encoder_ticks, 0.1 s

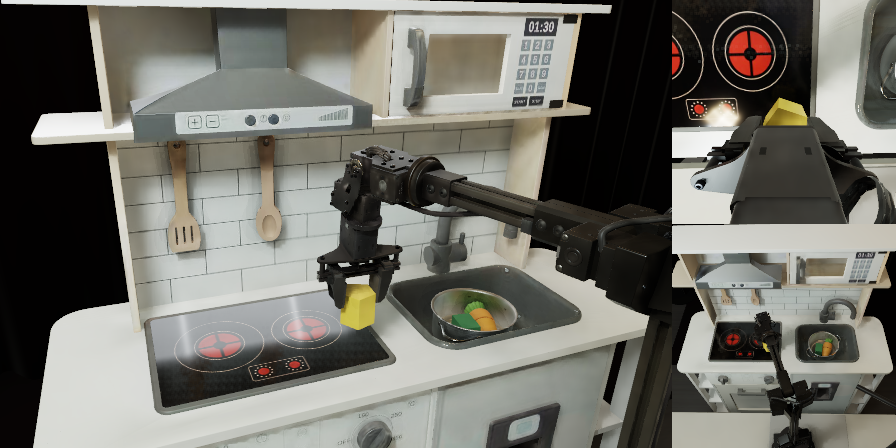R joints 15 1 0 -4 82 20, 311 68 147, 13 -2 -99, -9 -100 1, 38. Camera -192 341 462, 83 -40 -37, -43 -90 2
2214,2060,2053,2003,2982,2273,38

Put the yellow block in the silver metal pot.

2153,2075,2048,2020,2972,2161,0
